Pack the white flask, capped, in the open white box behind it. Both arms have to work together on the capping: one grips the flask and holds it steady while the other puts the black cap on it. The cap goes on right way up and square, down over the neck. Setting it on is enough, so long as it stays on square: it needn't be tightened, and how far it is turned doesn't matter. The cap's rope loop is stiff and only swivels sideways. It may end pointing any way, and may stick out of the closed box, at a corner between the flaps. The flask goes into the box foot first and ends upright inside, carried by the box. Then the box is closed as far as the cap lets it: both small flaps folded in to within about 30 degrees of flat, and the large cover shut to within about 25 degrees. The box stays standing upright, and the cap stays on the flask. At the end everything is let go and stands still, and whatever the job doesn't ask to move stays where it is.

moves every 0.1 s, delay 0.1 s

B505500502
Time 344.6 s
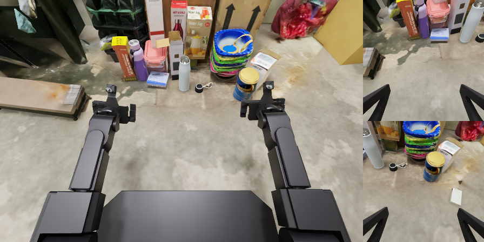C560 R572629350510553584599486498099e577607233 L436633346491556582599515501100e430606230

B510500501
B515500500
B519500500
B521500500
B521500500
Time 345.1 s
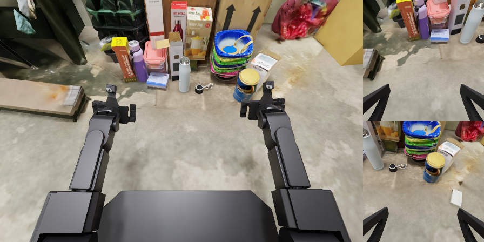C560 R573631345513553584599486494099e574609227 L436635345494556582599515497100e426608229

B521501500
B521501500
B521501500
B521501500
B521501500
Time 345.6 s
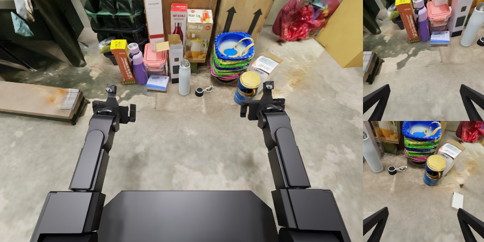C560 R576630350512553584599486496099e579608232 L440634349493556582599515498100e432608232

B521501500
B521501500
B521501500
B521501500
B520501500
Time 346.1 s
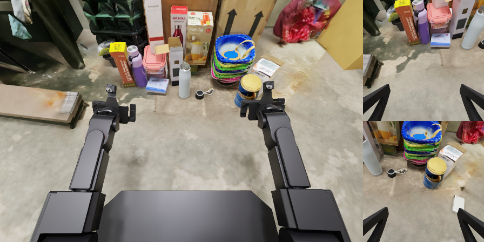C559 R575628351511553584599486496099e578605233 L438631348492556582599515499100e431605231

B520501500
B520501500
B521501500
B521501500
B521501500
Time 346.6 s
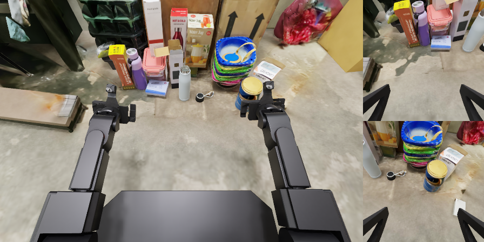C559 R578629349512553584599486495099e580606231 L441632348493556582599515498100e433606231

B521501500
B521501500
B521502500
B521502500
B521502500
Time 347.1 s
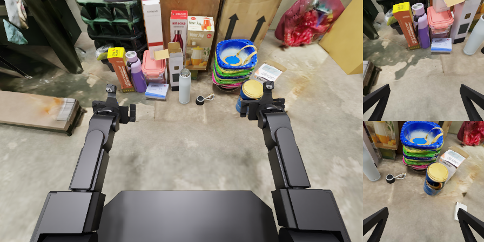C559 R576629351510553584599486497099e581606233 L439632347491556582599515500100e433606230

B521501500
B521501500
B521501500
B521501500
B521501500
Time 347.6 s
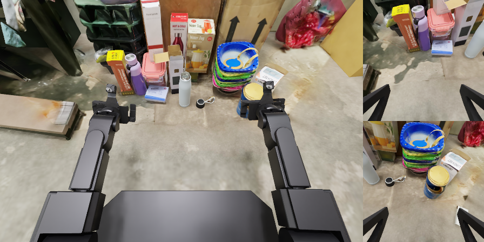C560 R576628350511553584599486496099e580605232 L439631347492556582599515499100e432605230

B520501500
B520501500
B520501500
B521501500
B521501500
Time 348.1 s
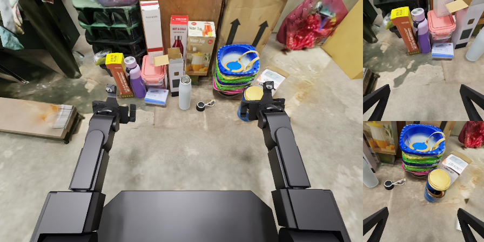C560 R576628346512553584599486495099e579606229 L440632345493556582599515498100e431606229

B521501500
B521502500
B521502500
B521502500
B521501500
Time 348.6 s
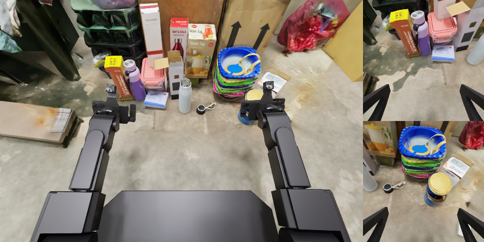C559 R574630352511553584599486496099e578607234 L437633349492556582599515499100e430607232

B521501500
B521501500
B521501500
B521501500
B521501500
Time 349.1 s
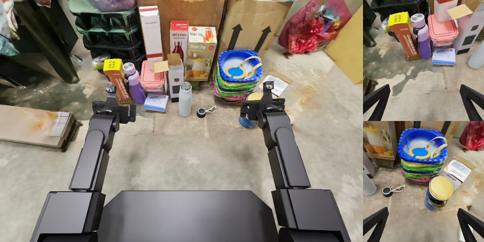C560 R577631347511553584599486496099e580608229 L440634345492556582599515499100e433608228

B520501500
B520501500
B520501500
B521501500
B521501500
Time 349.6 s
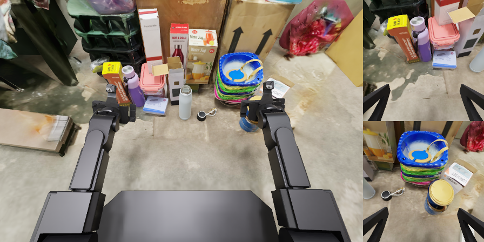C560 R575631349511553584599486496099e579608231 L439634347492556582599515499100e431608230

B521502500
B521502500
B521502500
B521501500
B521501500
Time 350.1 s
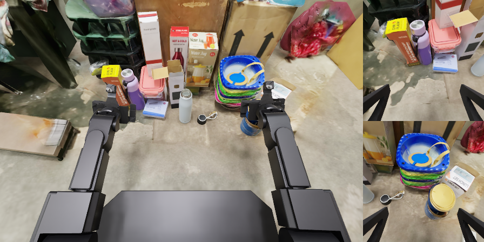C560 R577628345512553584599486495099e579606228 L440632344493556582599515498100e432606227

B521501500
B521501500
B521501500
B521501500
B521501500
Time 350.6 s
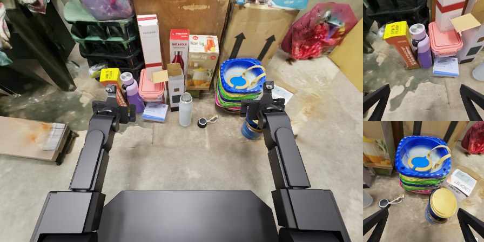C560 R578627346511553584599486496099e582605228 L441631344492556582599515499100e434605227

B520501500
B520501500
B520501500
B521501500
B521502500
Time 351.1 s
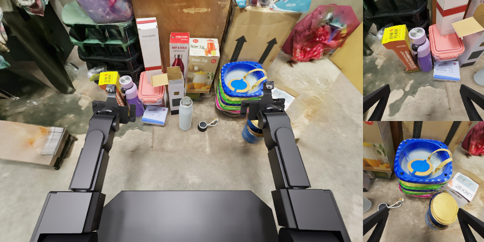C560 R575629349511553584599486497099e579606231 L438633346492556582599515500100e431606229

B521502500
B521502500
B521501500
B521501500
B521501500
